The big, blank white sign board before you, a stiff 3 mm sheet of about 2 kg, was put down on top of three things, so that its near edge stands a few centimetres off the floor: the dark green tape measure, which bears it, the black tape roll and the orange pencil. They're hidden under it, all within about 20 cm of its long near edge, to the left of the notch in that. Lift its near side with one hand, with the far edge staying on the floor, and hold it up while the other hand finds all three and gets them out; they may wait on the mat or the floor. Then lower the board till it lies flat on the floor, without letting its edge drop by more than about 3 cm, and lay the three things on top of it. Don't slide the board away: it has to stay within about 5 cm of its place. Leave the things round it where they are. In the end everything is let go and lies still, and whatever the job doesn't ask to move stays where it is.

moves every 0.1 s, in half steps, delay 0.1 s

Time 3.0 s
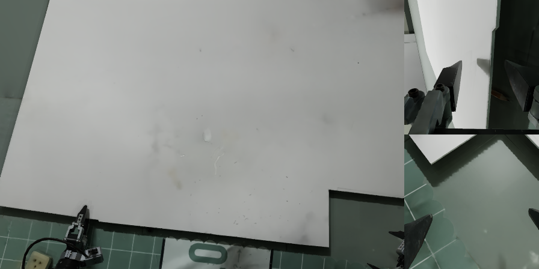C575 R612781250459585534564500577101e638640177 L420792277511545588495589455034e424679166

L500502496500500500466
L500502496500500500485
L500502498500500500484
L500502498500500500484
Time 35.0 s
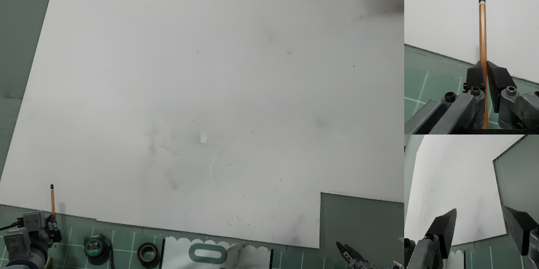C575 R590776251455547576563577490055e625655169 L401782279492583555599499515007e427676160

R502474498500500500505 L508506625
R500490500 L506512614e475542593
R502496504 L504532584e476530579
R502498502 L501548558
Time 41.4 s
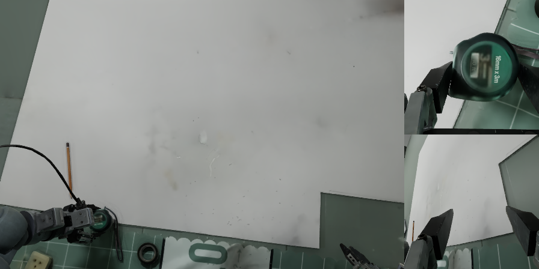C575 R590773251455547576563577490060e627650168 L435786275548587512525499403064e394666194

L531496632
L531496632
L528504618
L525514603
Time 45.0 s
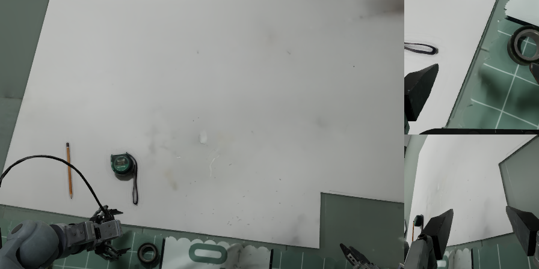C575 R590773251455547576563577490060e627650168 L452784256548587513526500403092e393660183

L514500425
L513500441
L506500470
L501500488
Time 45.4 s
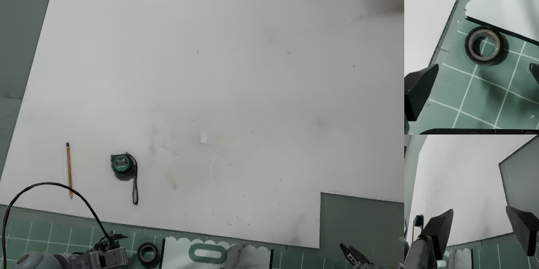C575 R590773251455547576563577490060e627650168 L455784245548587512526500403092e393655177

hold
L496500498
L496500498
hold
hold
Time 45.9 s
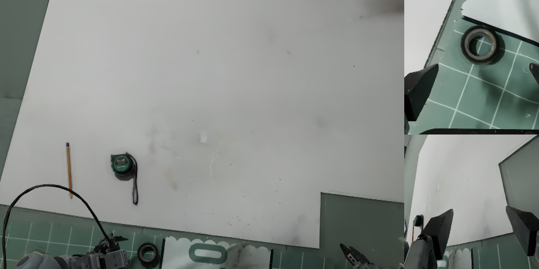C575 R590773251455547576563577490060e627650168 L455784245548587512525500403092e393656177

hold
L512520503
L524538507
L532550506
L530554506
L524548503
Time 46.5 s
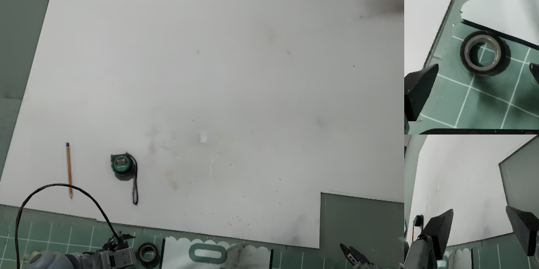C575 R590773251455547576563577490060e627650168 L460793247548587513525500403092e398663178

L518538501
L512530503
L512524501
L506512498500500500460
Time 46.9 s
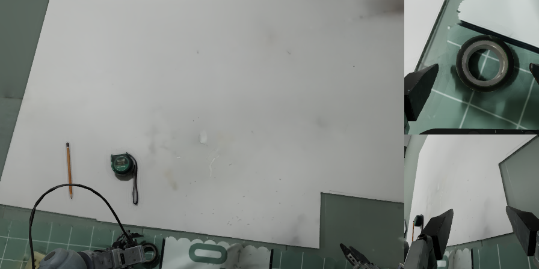C575 R590773251455547576563577490060e627650168 L464799247548587513525500403092e402669179

L500504498500500500460
L500502498500500500460
L500502498500500500460
L498502498500500500460
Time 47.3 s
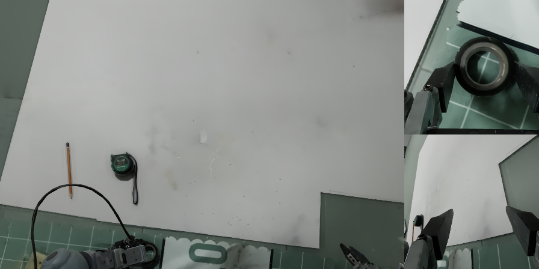C575 R590773251455547576563577490060e627650168 L464799247548587513525500403057e402669179

L498502498498500500460
L498502498498500500460
hold
hold
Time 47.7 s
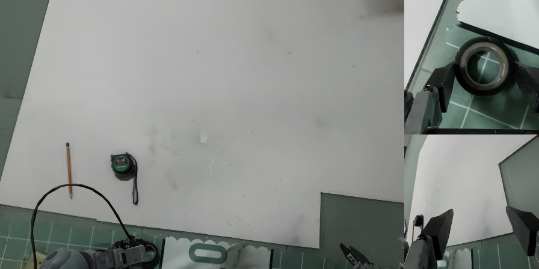C575 R590773251455547576563577490060e627650168 L464799247549586512525500403057e402669179

hold
L500474502
L502446506
L523446553
L545462592
L554478623
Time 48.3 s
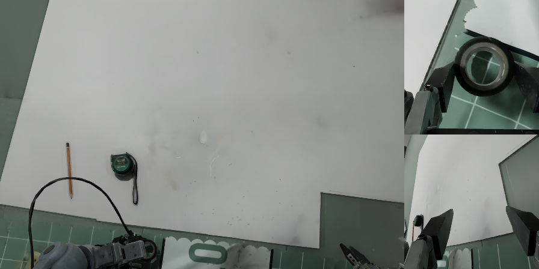C575 R590773251455547576563577490060e627650168 L466792255548587511526498403057e402670182

L554490625
L548496619
L544496612
L534512588
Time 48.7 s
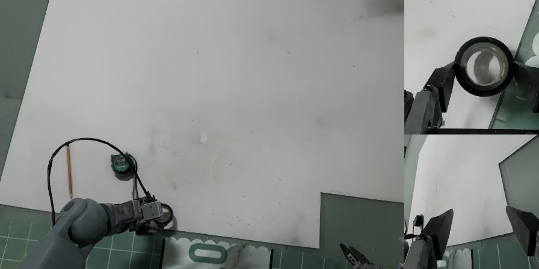C575 R590773251455547576563577490060e627650168 L476791278548587512525499403057e409682195

L525528567
L513538529
L505534510
L500520500
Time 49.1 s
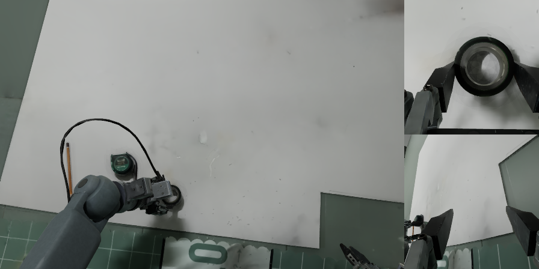C575 R590773251455547576563577490060e627650168 L479797286548587512525499403057e414687203

L502504502
L504498504
L504496504
L504498504
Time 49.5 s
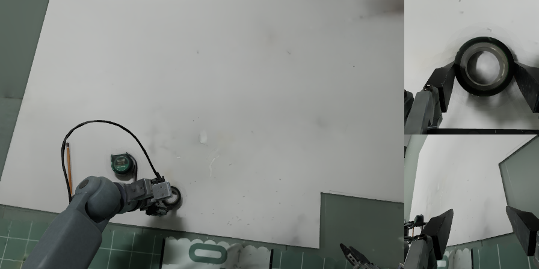C575 R590773251455547576563577490060e627650168 L479798286548587512525499403057e415688203

hold
hold
hold
hold
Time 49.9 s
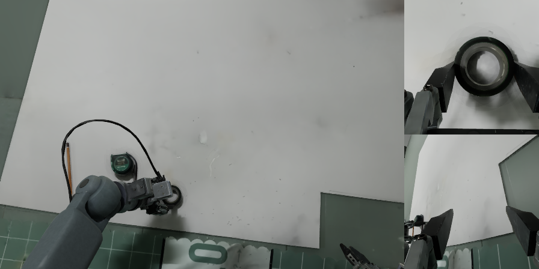C575 R590773251455547576563577490060e627650168 L479798287548587512525499403057e415688204

L500498498500500500530
L500496498500500500530
L490464495500500500527
L480432495500500502510
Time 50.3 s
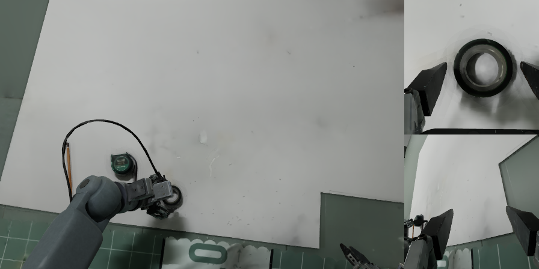C575 R590773251455547576563577490060e627650168 L479796286549587512525499403085e412686202

L471404488502500500507
L473390479502500498505
L470398466502500500510
L476406463502500500508
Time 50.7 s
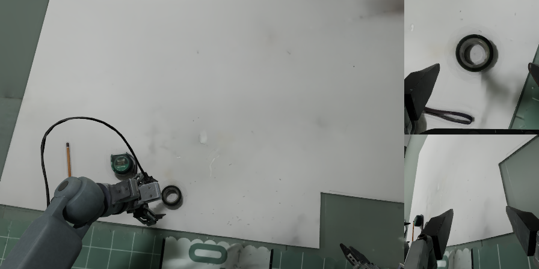C575 R590773251455547576563577490060e627650168 L472776282548587513526500403093e403677196

L482430465500500500509
L487448475502502500505
L495474488
L498490498
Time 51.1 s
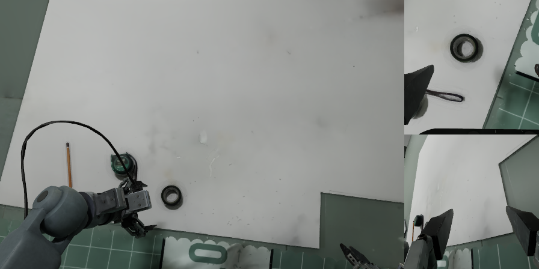C575 R590773251455547576563577490060e627650168 L469766276548587513525500403101e397669190

hold
hold
hold
hold
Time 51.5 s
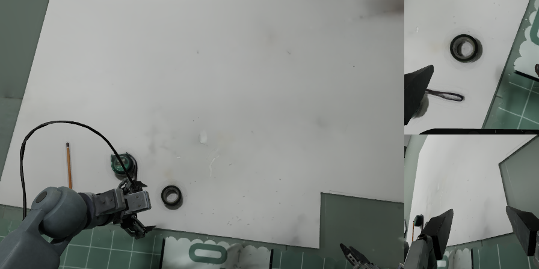C575 R590773251455547576563577490060e627650168 L469766276548587513525500403101e397668190

hold
hold
hold
hold
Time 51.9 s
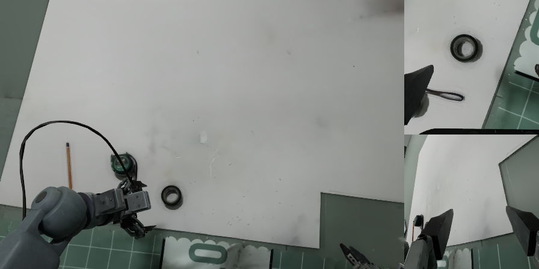C575 R590773251455547576563577490060e627650168 L469765276548587513525500403101e397668190

hold
hold
hold
hold
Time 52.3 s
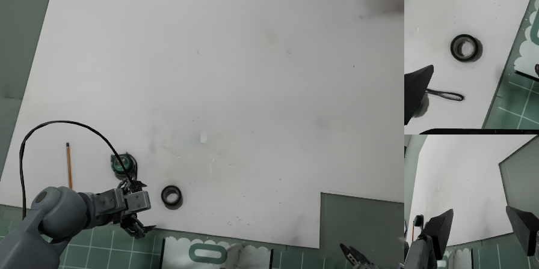C575 R590773251455547576563577490060e627650168 L469765276548587513525500403101e397668190

done
